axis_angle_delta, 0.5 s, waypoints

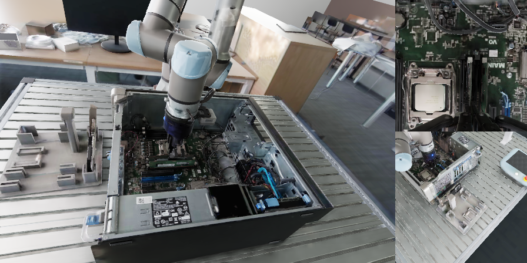R 391 -61 52, 0 1 -100, 100 0 0, 2. Camera 774 -177 505, -70 31 -64, 22 95 22

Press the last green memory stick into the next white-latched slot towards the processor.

position: -0.1 0.0 0.2; rotation: 0.26 0.95 0.17 0.1; gripper: 1.3
